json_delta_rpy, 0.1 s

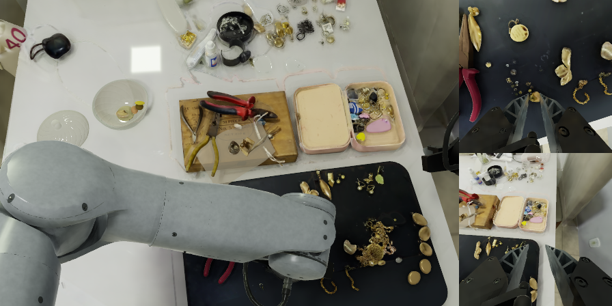R 406 -394 134, 56 7 -83, 12 -99 -1, 28. L 235 -116 12, 0 0 -100, -31 -95 0, 18. Camera 99 -6 830, 43 -4 -90, -8 -100 0

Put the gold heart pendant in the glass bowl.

{"left": {"position": {"x": 0.4, "y": -0.3, "z": 18.1}, "rotation": {"roll": 0.0, "pitch": -0.4, "yaw": -0.2}, "grip": 0.16}}
